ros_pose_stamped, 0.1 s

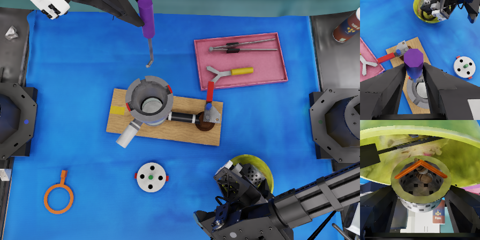R -137 -193 72, 47 -49 -73, 70 71 -2, 45. L 59 48 408, -38 -61 -70, -87 50 3, 16. Camera -129 7 668, 21 -3 -98, 1 -100 3
right_pose: {position: {x: -0.1371, y: -0.1931, z: 0.0723}, orientation: {x: 0.350, y: 0.862, z: -0.148, w: 0.335}}
right_gripper: {position: 0.0452}
left_pose: {position: {x: 0.0591, y: 0.0478, z: 0.4075}, orientation: {x: 0.466, y: -0.794, z: 0.183, w: 0.344}}
left_gripper: {position: 0.0155}

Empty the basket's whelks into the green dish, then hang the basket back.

right_pose: {position: {x: -0.1412, y: -0.1880, z: 0.0800}, orientation: {x: 0.341, y: 0.833, z: -0.167, w: 0.403}}
right_gripper: {position: 0.0000}
left_gripper: {position: 0.0000}
